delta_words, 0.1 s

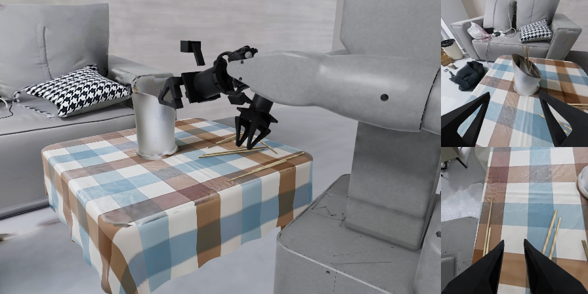R 64 277 823, -40 80 -45, -66 9 74, 35. L -105 141 770, -74 37 56, 61 3 79, 89. Camera 329, 0 33 94, 100 0 0

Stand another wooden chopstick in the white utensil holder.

R left 21 up 5 away 33 tipaway 1 open 1
